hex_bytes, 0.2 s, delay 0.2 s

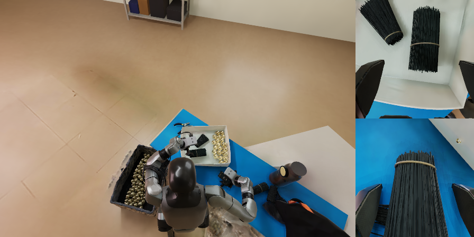R 302 1219 320, -51 76 41, 63 0 78, 73. L 87 1113 468, 57 81 12, 19 2 -98, 81. Camera 1233, 0 85 53, 100 0 0

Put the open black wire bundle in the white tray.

8037FF7FC8008008001EF800800800800800800000
